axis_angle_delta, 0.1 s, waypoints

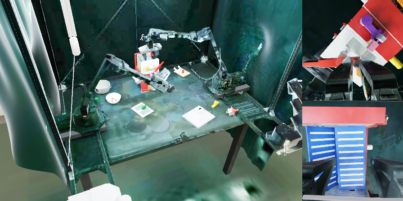R 251 -29 217, 24 -5 -97, -1 -100 4, 54. L 109 -12 183, 97 -19 -15, 2 70 -71, 7. Camera -1021 484 936, 73 -30 -62, -38 -93 0

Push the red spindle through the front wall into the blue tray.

right position: 0.0 0.0 0.0; rotation: 0.97 -0.21 -0.08 0.5; gripper: 5.5
left position: 1.6 0.1 0.1; rotation: 0.19 -0.07 -0.98 0.6; gripper: 0.0
